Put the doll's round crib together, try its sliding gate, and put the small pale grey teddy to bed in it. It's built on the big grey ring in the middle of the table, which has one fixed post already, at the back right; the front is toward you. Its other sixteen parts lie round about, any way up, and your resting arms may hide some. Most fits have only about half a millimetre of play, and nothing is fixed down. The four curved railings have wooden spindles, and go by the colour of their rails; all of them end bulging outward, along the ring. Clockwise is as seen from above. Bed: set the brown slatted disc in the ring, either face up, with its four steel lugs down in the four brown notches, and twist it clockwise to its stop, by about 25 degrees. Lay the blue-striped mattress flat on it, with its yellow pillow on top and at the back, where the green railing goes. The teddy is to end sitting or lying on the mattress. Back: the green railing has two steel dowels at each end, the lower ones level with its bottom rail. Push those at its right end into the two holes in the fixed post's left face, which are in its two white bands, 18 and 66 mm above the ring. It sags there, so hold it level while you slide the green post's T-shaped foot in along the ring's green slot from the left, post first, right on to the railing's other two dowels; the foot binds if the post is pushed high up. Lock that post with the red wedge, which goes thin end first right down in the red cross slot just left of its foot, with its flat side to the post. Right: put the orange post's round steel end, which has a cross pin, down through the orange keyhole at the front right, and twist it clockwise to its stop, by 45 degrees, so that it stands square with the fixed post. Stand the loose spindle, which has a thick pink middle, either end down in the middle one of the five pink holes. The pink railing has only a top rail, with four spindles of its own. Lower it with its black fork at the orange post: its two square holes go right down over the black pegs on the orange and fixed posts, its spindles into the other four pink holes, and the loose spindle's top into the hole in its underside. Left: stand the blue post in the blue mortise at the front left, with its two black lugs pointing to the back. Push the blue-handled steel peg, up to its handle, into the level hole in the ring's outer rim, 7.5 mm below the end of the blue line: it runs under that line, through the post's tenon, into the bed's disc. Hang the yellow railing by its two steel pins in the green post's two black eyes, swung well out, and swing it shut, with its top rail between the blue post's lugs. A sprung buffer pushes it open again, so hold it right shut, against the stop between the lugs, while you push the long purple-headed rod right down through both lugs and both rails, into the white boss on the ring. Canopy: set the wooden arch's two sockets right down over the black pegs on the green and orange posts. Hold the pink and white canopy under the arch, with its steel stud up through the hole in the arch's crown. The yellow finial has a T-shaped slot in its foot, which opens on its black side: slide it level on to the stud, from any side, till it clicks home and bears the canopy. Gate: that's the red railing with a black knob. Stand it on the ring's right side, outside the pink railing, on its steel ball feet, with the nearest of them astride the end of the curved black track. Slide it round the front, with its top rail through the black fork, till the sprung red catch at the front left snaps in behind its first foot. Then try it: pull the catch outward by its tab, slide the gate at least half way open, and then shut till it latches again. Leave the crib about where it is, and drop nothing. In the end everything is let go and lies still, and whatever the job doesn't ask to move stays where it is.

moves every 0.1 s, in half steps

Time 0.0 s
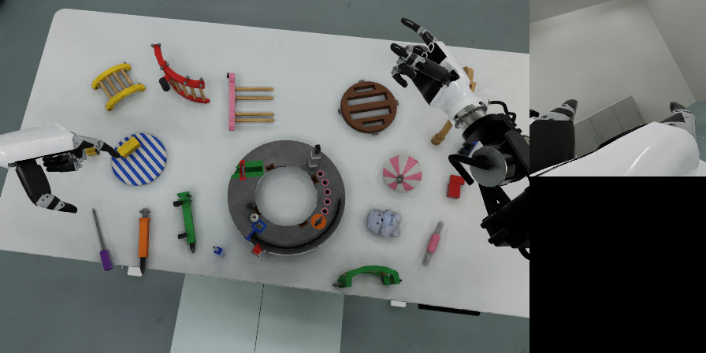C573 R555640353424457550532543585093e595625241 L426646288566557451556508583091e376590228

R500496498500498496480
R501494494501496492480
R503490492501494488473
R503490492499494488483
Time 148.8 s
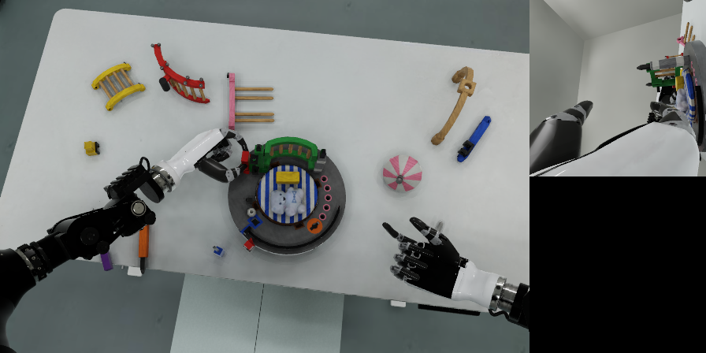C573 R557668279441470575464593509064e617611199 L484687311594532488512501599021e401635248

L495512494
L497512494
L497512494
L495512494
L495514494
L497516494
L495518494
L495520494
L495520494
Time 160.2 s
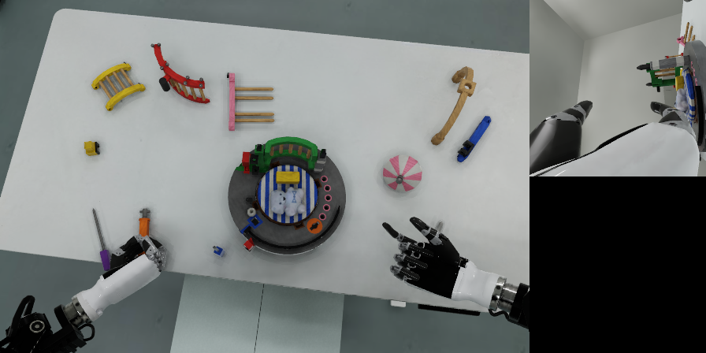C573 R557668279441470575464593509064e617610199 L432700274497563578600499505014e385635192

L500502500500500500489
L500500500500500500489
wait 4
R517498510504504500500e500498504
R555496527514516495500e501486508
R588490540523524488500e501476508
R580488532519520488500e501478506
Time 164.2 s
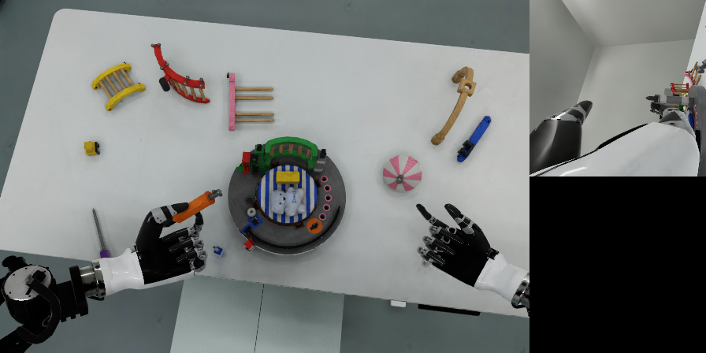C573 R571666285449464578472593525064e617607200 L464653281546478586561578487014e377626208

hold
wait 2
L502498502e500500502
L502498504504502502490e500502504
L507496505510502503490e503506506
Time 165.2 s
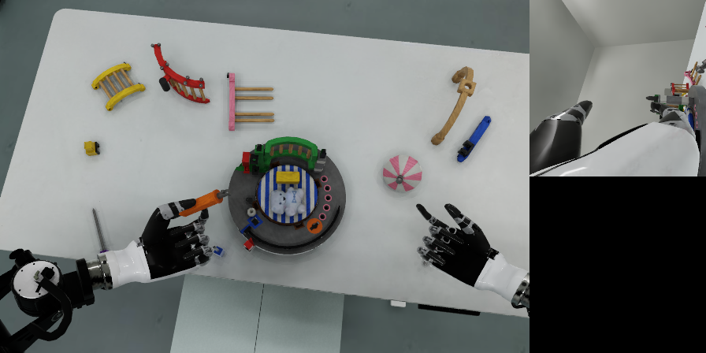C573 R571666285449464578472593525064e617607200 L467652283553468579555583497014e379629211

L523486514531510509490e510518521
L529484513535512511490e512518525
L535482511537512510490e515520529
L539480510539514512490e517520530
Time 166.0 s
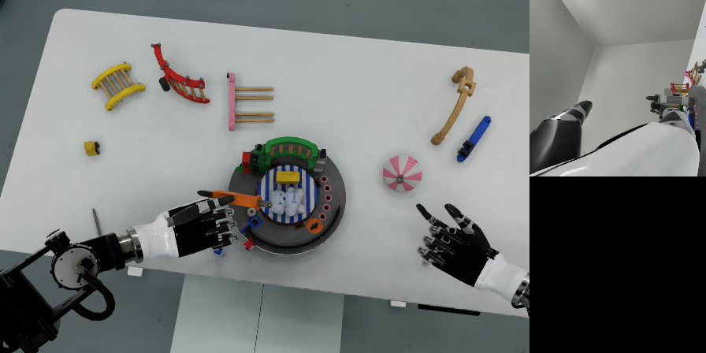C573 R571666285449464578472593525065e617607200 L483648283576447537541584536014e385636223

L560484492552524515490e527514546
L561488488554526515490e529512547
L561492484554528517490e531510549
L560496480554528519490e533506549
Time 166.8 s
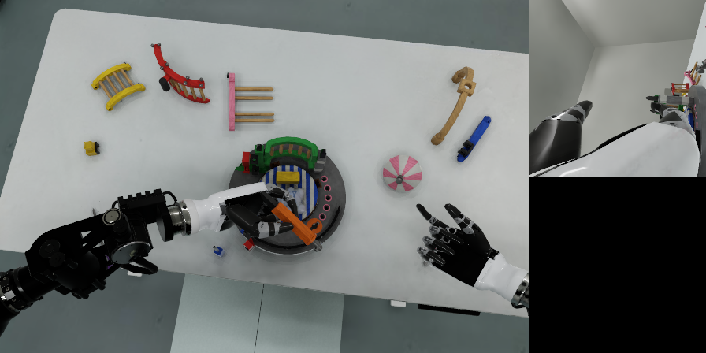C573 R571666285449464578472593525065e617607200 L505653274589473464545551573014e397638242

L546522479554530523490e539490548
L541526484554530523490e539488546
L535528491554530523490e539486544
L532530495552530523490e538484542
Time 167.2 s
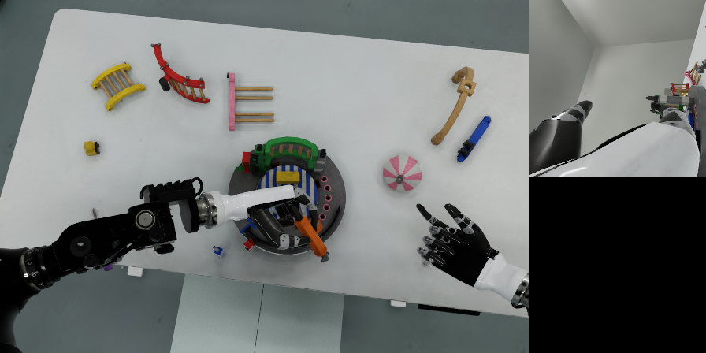C573 R571666285449464578472593525065e617607200 L512660271580508441555530578014e404635251

L526530501551528523490e538482538
L523528508549526523490e538480536
L517526512547524524490e535480533
L514524517544522522490e533480529
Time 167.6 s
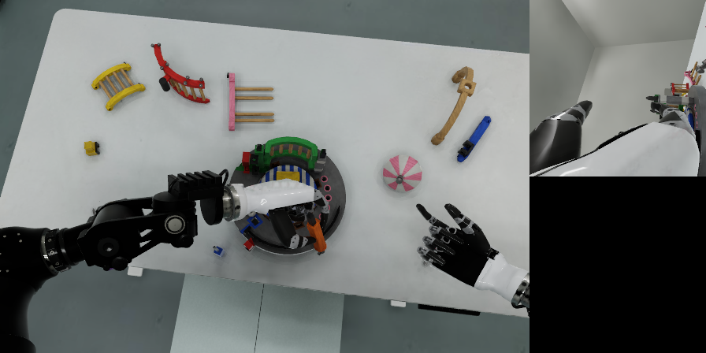C573 R571666285449464578472593525065e617607200 L515667273564543436565514575014e411632257

L510522519540520520490e531480525
L508518521538518518490e528480523
L508514523534516517490e526482520
L506510523530514515490e524484518
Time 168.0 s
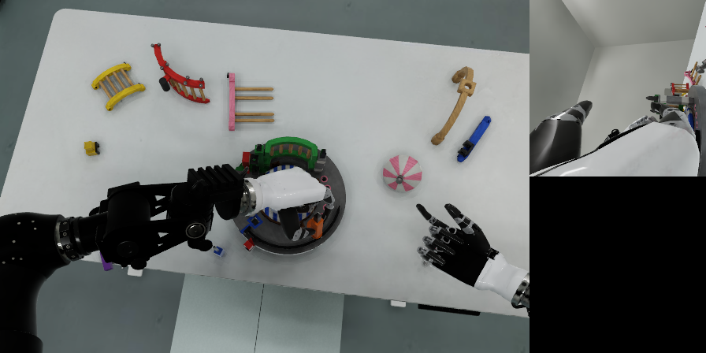C573 R571666285449464578472593525065e617607200 L516671276551564442572505569014e416629261

L506506520525512512490e519486514
L506504516519510508490e515488511
L503502514513506507490e511492507
L501500510509502505490e507496505
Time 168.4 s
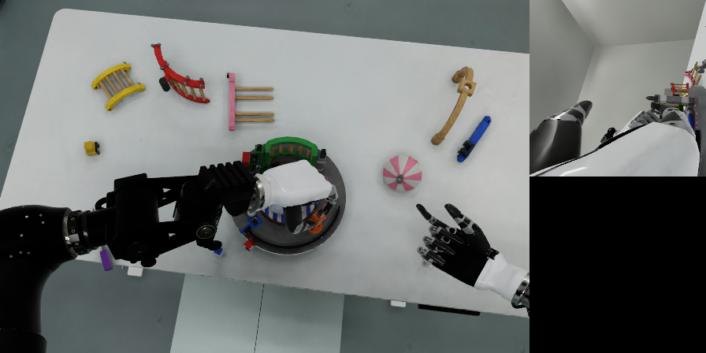C573 R571666285449464578472593525065e617607200 L516673280541576450576501565014e419626263

L502500504e504498502
hold
hold
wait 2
L504502502510502495490
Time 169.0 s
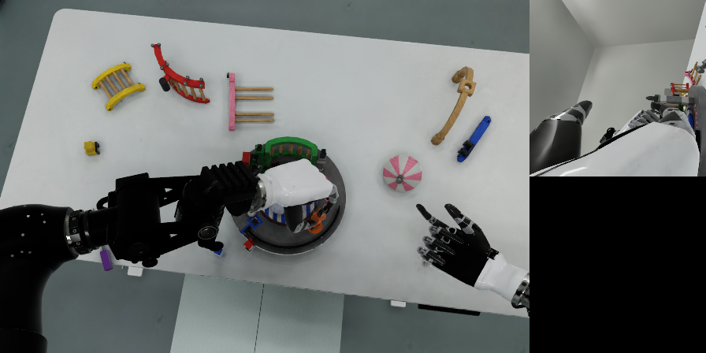C573 R571666285449464578472593525065e617607200 L516673280541577450576501565014e419626263

L506504503517502492490
L502506498510500495490
L498508496
L496510498502500500490
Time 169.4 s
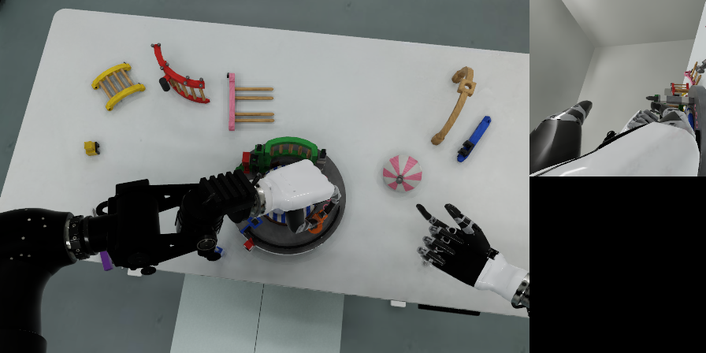C573 R571666285449464578472593525065e617607200 L517673280543579457577493564014e418627263

L496510500
L498508498
L498510500
L496510500
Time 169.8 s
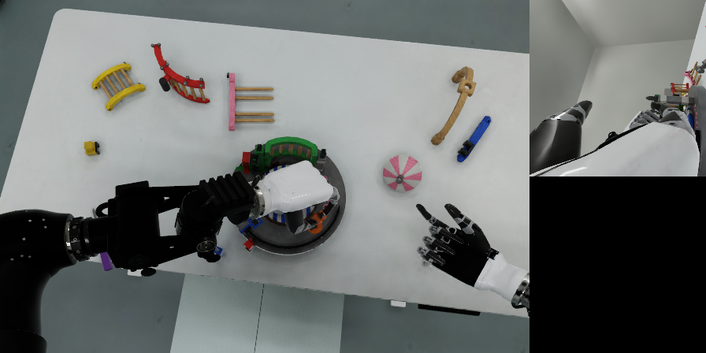C573 R571666285449464578472593525065e617607200 L517674280544579457577492563014e418628262

L496510500
L496514498
L496518498
L496520498
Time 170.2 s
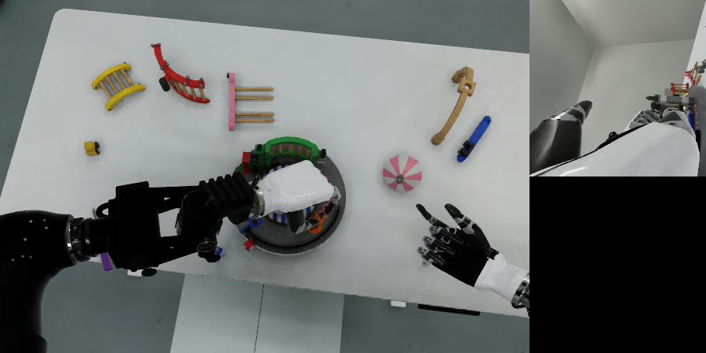C573 R571666285449464578472593525065e617607200 L518675281545579458577490563014e418628262

L494520499
L500500500500500500490
L500500500
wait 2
L494502499
L492502499498500502490
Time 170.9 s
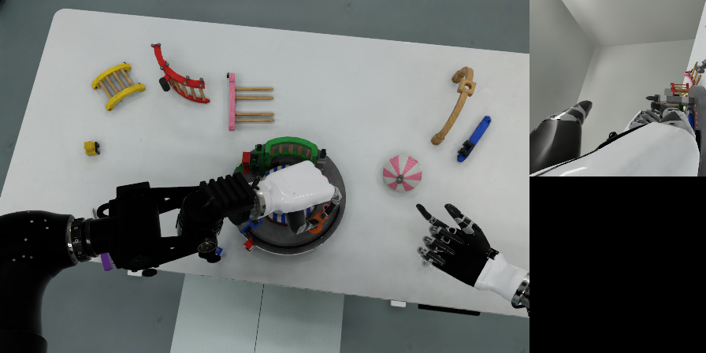C573 R571666285449464578472593525065e617607200 L518675280545579458577490563014e418628262

L490502499498498504490
L488502499
L492506499
L496510500
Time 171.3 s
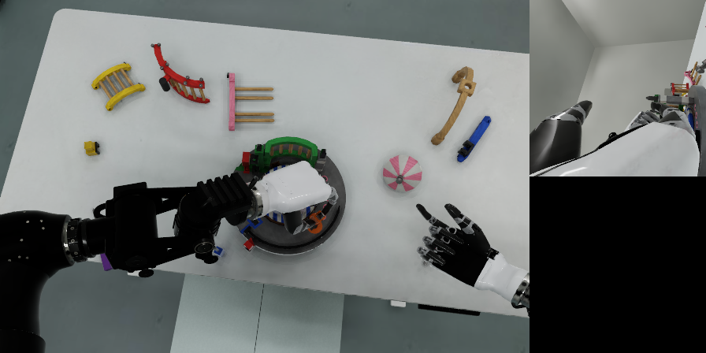C573 R571666285449464578472593525065e617607200 L517675280544579458577491564014e417628262

L498514498
L496516498
L494520499
L494524499
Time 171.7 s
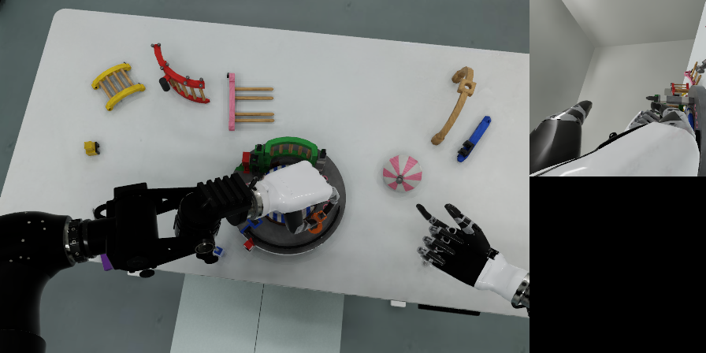C573 R571666285449464578472593525065e617607200 L517675280545579458577490563014e417628262

L492522499496500504490
L490526499497498506490
L500500500500500500490
hold
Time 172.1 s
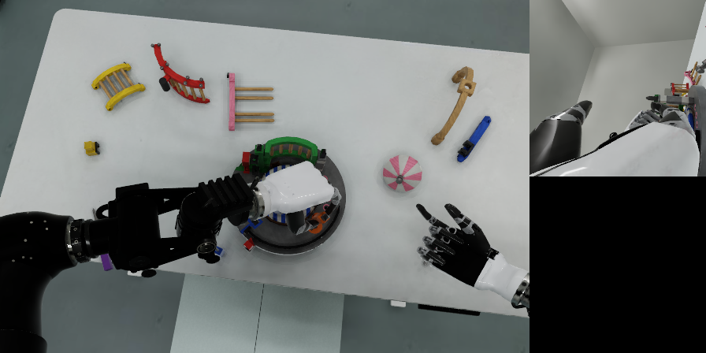C573 R571666285449464578472593525065e617607200 L518675280546578458577489563014e418629262

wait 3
L496502500498500502490
L492502499498500504490
L490504499498498504490
L490502501498498504490
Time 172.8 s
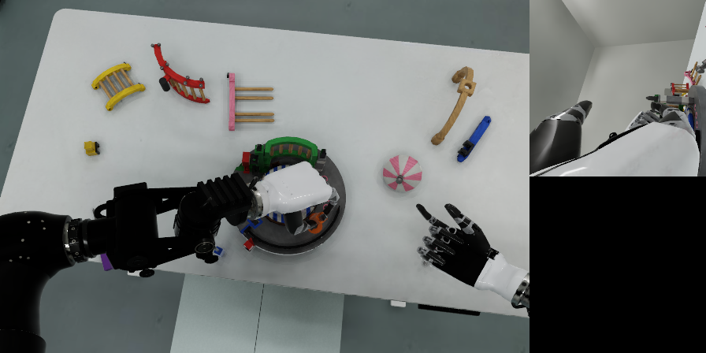C573 R571666285449464578472593525065e617607200 L517675280544579457577491563014e417628262

L494508501
L496512500
L498512500
L496516500
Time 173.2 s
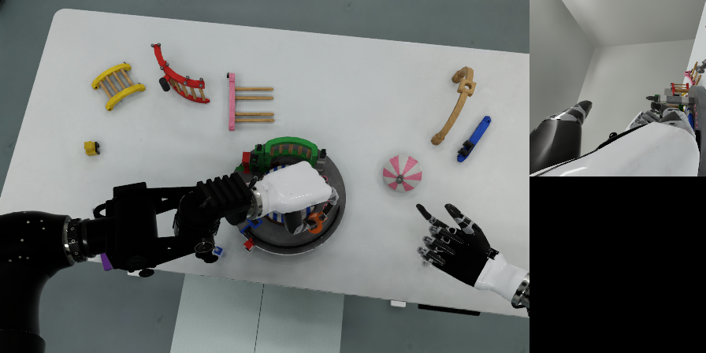C573 R571666285449464578472593525065e617607200 L517675280544579457577491563014e417628262

L496518500
L494522499
L492524501
L500500500500500500490
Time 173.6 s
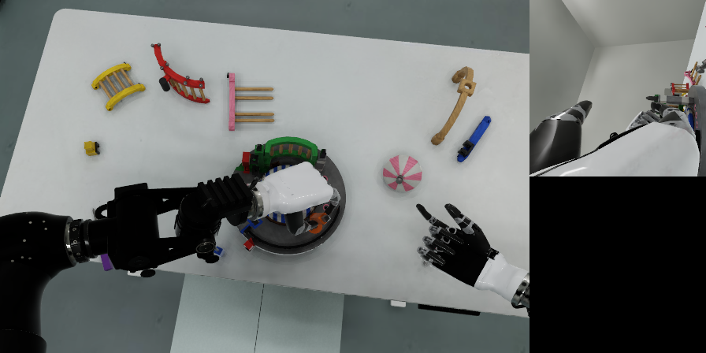C573 R571666285449464578472593525065e617607200 L518675280545578457577489563014e418629262

L500500500
hold
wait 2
L496502500
L492502501498498504490
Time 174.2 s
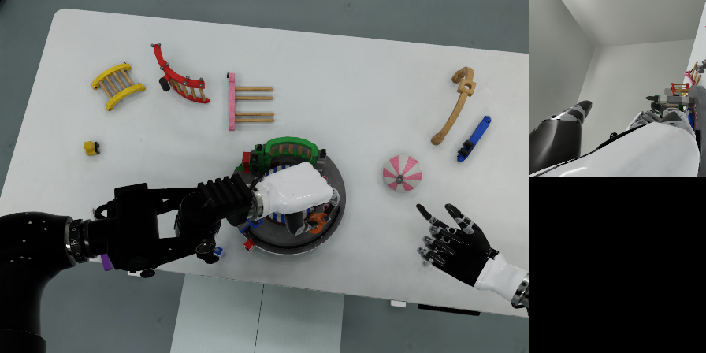C573 R571666285449464578472593525065e617607200 L517675280545578457577490563014e417629262

L490506503496498504490
L492508503
L494512503
L494516503
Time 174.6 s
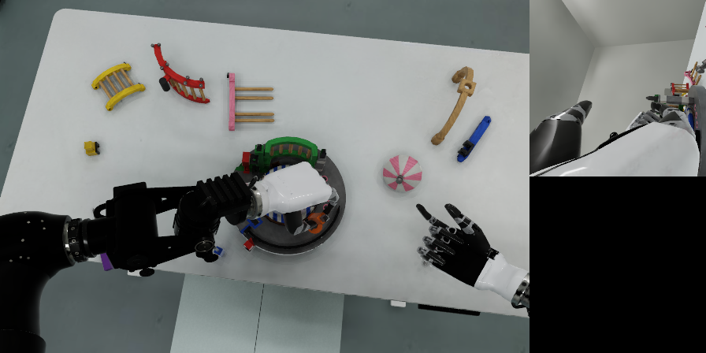C573 R571666285449464578472593525065e617607200 L517675280545578457577491563014e417628262

L494518503
L492522501
L492526501499498506490
L490528501499498506490
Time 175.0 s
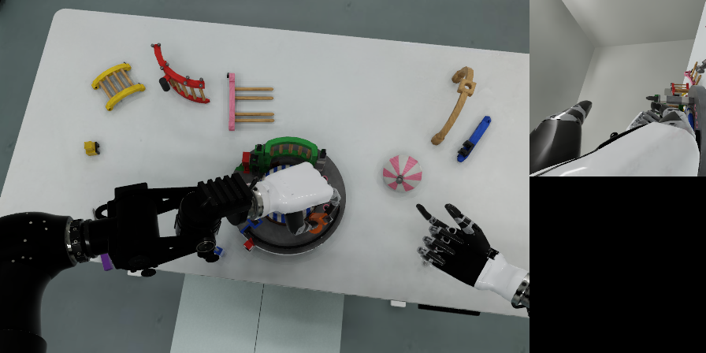C573 R571666285449464578472593525065e617607200 L518675280546578457577490563014e418629262

L500500500500500500490
L500500500
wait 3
L494502503
L492504503500498504490
L488504503499498506490
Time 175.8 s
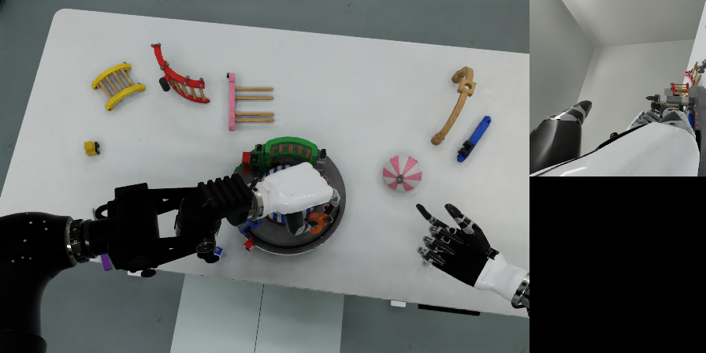C573 R571666285449464578472593525065e617607200 L517675280545578457577490563014e418629262

L488504503499498506490
L490508503
L494512503
L496514502
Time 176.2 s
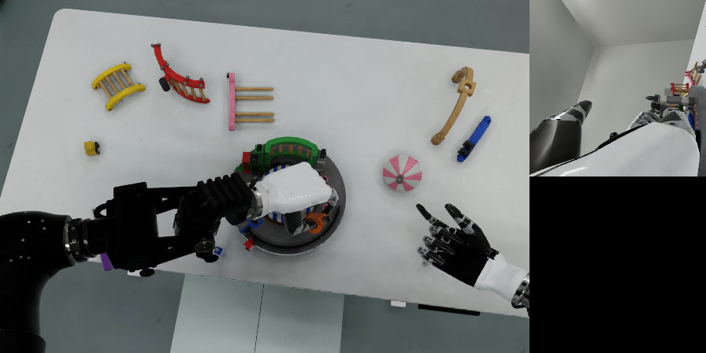C573 R571666285449464578472593525065e617607200 L517675280544579457577491563014e417628262

L496518502
L494518501
L492520501
L490524501
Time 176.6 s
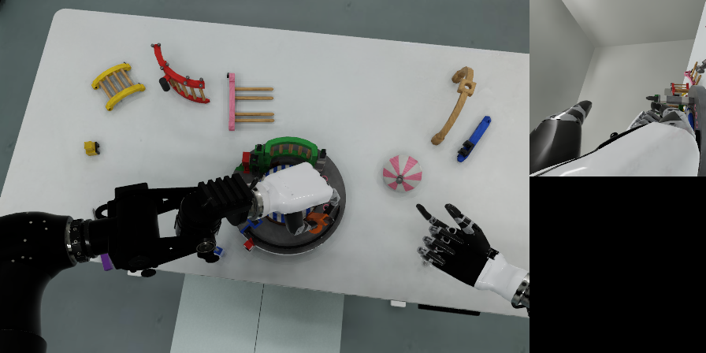C573 R571666285449464578472593525065e617607200 L517676280545578457577490563014e418629262

L490526503
L488528503499496506490
L486532503499496506490
L500500500500500500490
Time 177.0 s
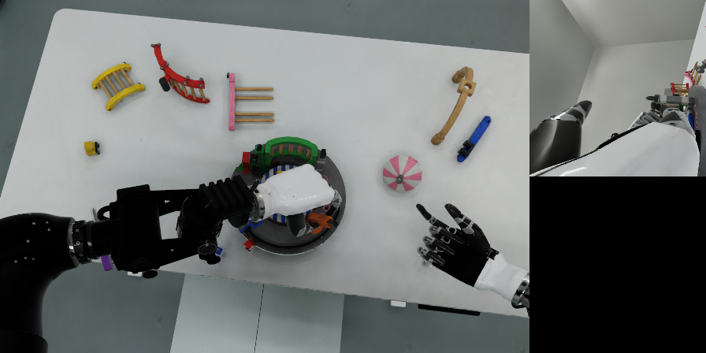C573 R571666285449464578472593525065e617607200 L518676279546578457577489562015e418629261

L500500500
hold
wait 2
L494502503
L492502505500498504490
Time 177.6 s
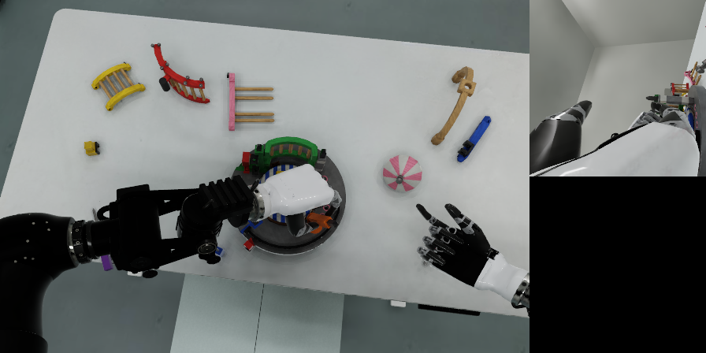C573 R571666285449464578472593525065e617607200 L518676279545578457577490562015e418629262

L488504505498496504490
L489502507498496504490
L492502505
L494506505
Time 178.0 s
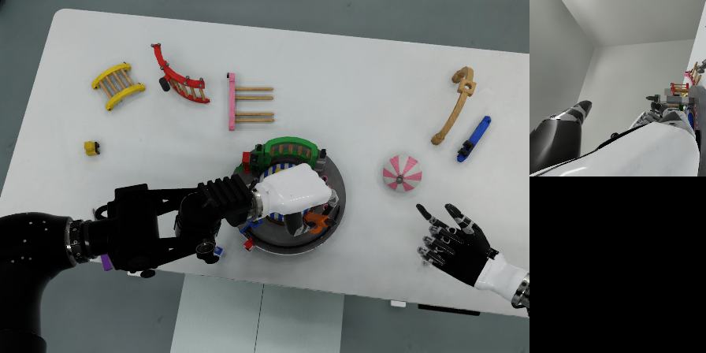C573 R571666285449464578472593525065e617607200 L517676280545578457577491563015e417629262

L494510505
L494512505
L492516505
L492518505
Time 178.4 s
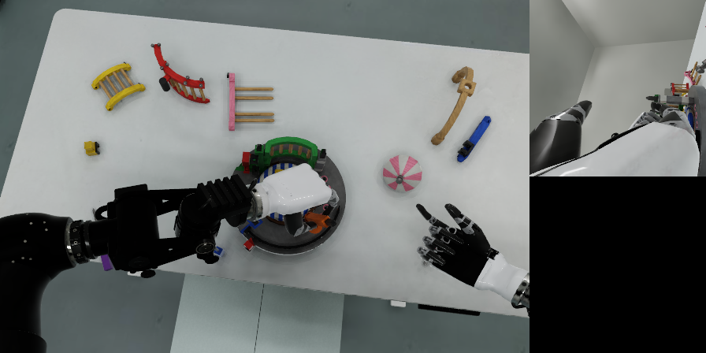C573 R571666285449464578472593525065e617607200 L517676280545578457577490563015e417629261

L492522505
L490524505501498506490
L489526507501496506490
L489528507499496506490
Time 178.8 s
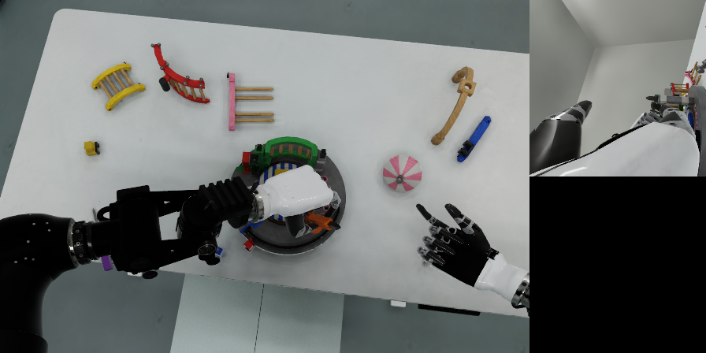C573 R571666285449464578472593525065e617607200 L518677279546578457577489562015e418630261

L487528509499496506490
L485526510499496508490
L483526512501496508490
L481524512501494508490
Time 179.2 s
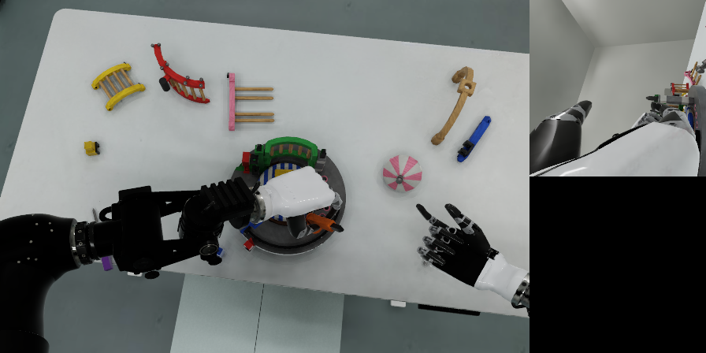C573 R571666285449464578472593525065e617607200 L519677279546577456578489562015e418630261

L481524512501494508490
L481524512499494508490
L481524512499496508490
L481524512499496508490
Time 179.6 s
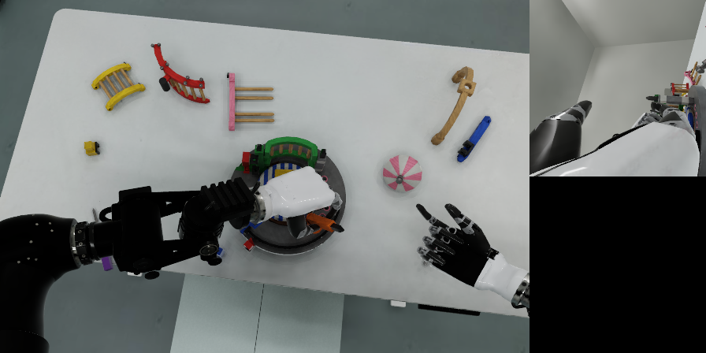C573 R571666285449464578472593525065e617607200 L519677279546577456578489562015e418630261

L481524512501494508490
L481524512501494508490
L481520512501494508490
L481516512499496508490
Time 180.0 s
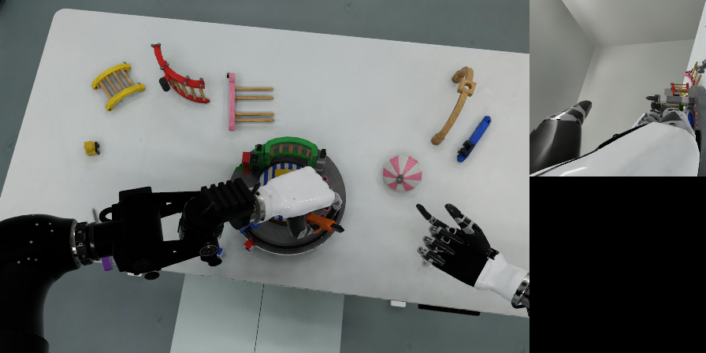C573 R571666285449464578472593525065e617607200 L519677279546577456577489562015e418630261

L481514512499496508490
L481510512501496508490
L483508514501496506490
L485506514501496506490
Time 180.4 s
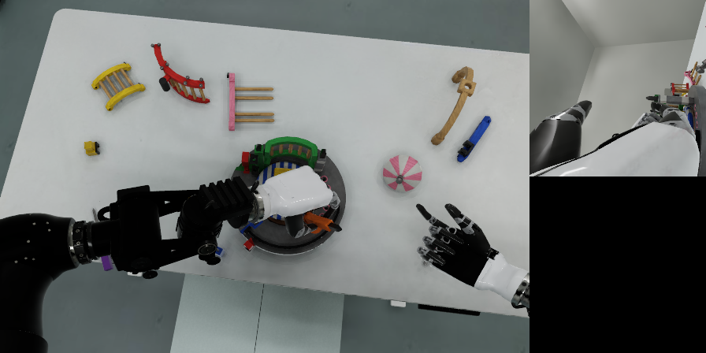C573 R571666285449464578472593525065e617607200 L517677279545578456577491563015e418630261

L489510509
L489514511
L491516511
L491516511
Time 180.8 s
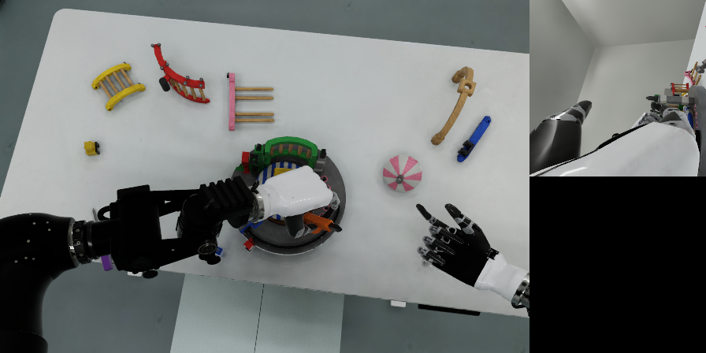C573 R571666285449464578472593525065e617607200 L517677279544578456578491562015e418629261

L489520511
L489522511
L487522511500496504490
L487522511500496504490
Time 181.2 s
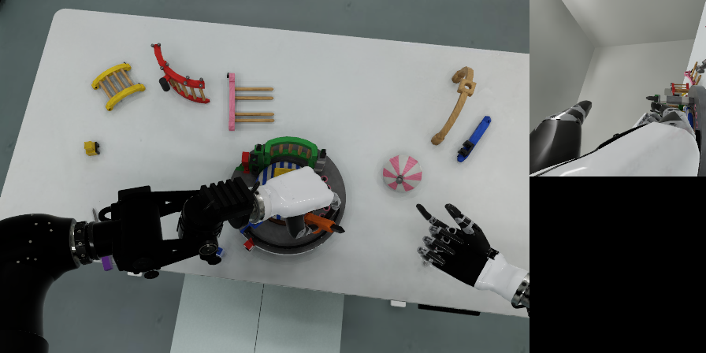C573 R571666285449464578472593525065e617607200 L518678279545578456578490562015e418630261

L485520512501494506490
L485520512501494506490
L485520512501494506490
L485520512501496506490
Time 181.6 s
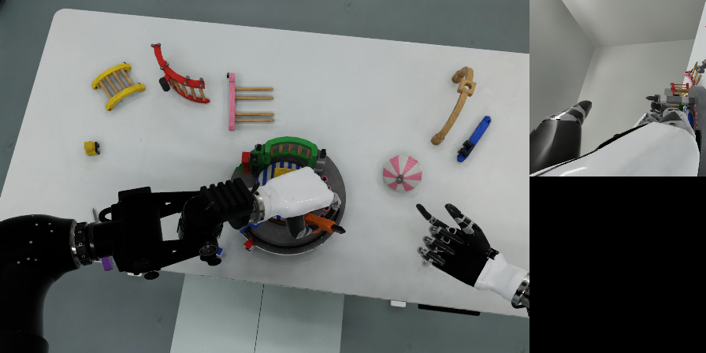C573 R571666285449464578472593525065e617607200 L518678279545577456578490562015e418630261

L485520512501496508490
L483520512501496508490
L483518514501496506490
L483516514501496506490
L483512512501496506490
L483508514501494506490
L485506514501494506490
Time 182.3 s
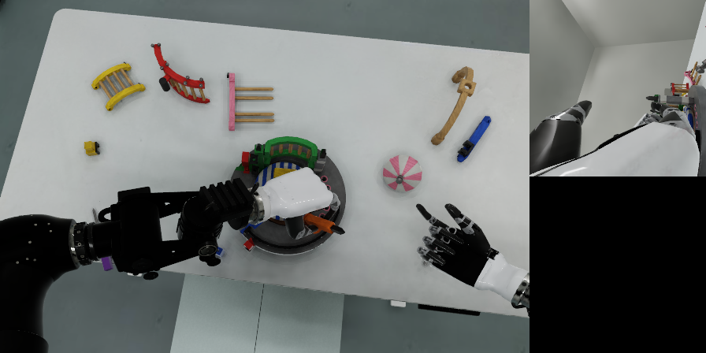C573 R571666285449464578472593525065e617607200 L518678278545578456578491562015e418630261

L487510513501496506490
L487512515503496506490
L487516515502496504490
L489518515502496504490
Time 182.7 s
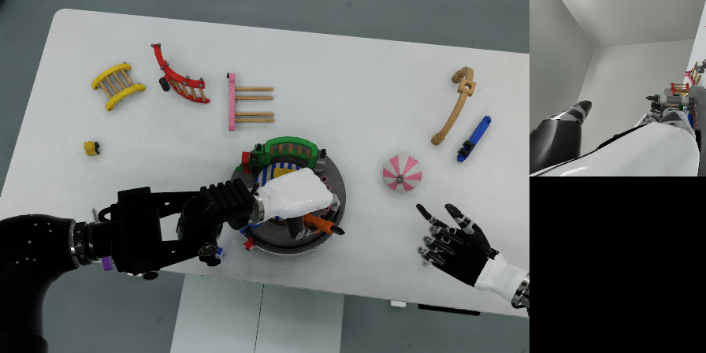C573 R571666285449464578472593525065e617607200 L518678278545578456578491562015e418630261

L487520515500494504490
L487518515501494506490
L485518515501496506490
L485518515501496506490
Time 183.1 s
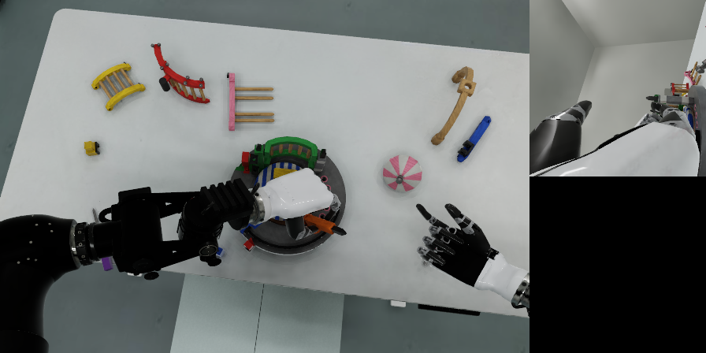C573 R571666285449464578472593525065e617607200 L518678278545577455578490562015e418630261

L485516515501494506490
L485516515503494506490
L485516515503494506490
L485516515501494506490
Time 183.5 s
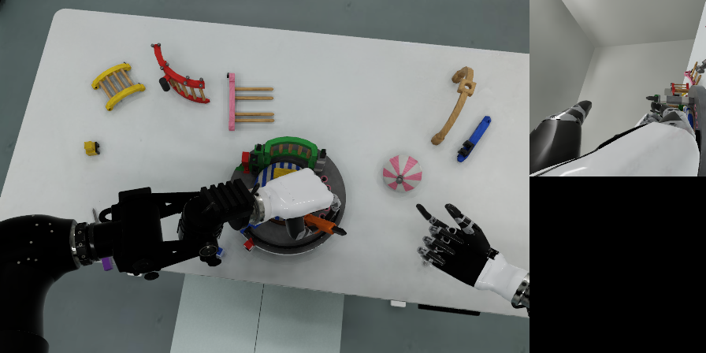C573 R571666285449464578472593525065e617607200 L518678278545577456578490562015e418630261

L485516515501494506490
L485516515501494506490
L485514515501496506490
L485510515501496506490
L485508515501494506490
L485506515503494506490
L485508515503496506490
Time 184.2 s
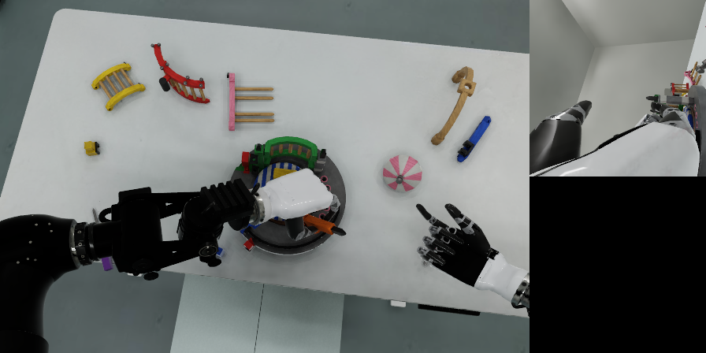C573 R571666285449464578472593525065e617607200 L518678278544578455578492562015e418630261

L488510517502496504490
L488514517502496504490
L488518517502494504490
L488518517502494504490
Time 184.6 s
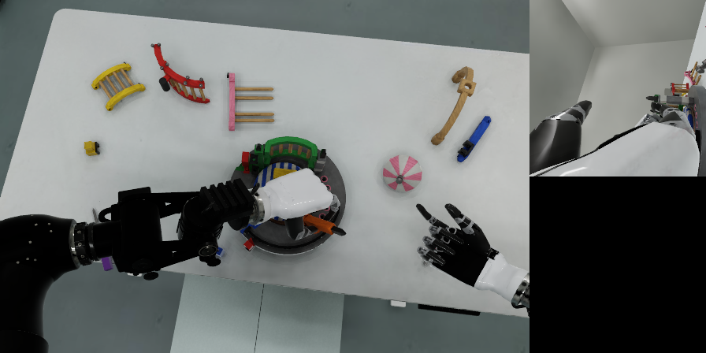C573 R571666285449464578472593525065e617607200 L518678278545578456578491562015e418630261

L488516517502494504490
L488516517501496506490
L486516517501496506490
L486516517501494506490
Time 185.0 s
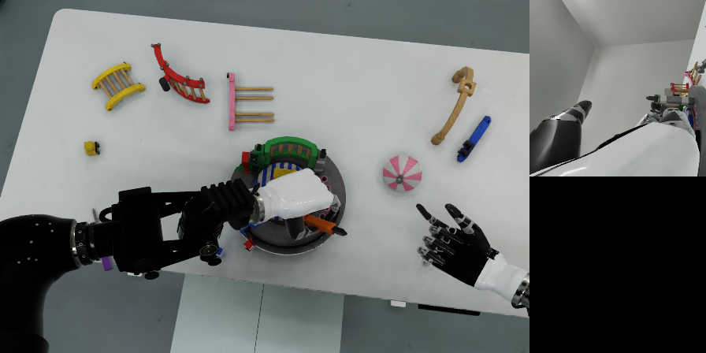C573 R571666285449464578472593525065e617607200 L518679278545578455578491562015e418630261

L486516517503494506490
L486516517503494506490
L486516517503494506490
L486516517503494506490
L486512517503494506490
L486508517503494506490
L486508517503494506490
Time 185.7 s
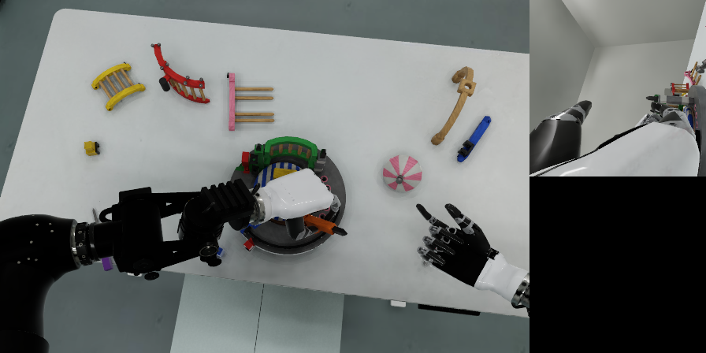C573 R571666285449464578472593525065e617607200 L518679278544578456578491562015e418630261

L486506517500494504490
L486510517500494504490
L488516517502496504490
L487516515502496504490
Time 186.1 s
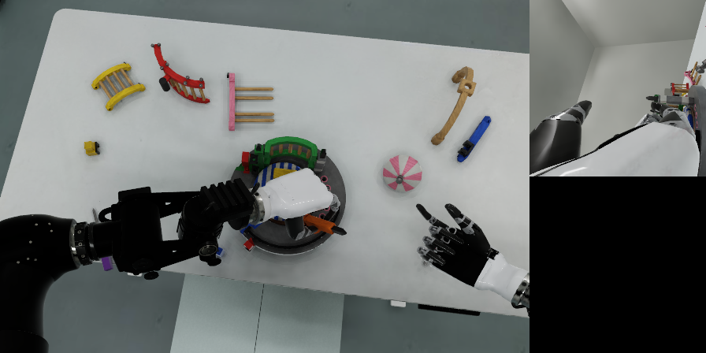C573 R571666285449464578472593525065e617607200 L518678278545578455578491562015e418630261

L487516515503494506490
L487516515503494506490
L487516515501494506490
L485516515500496504490
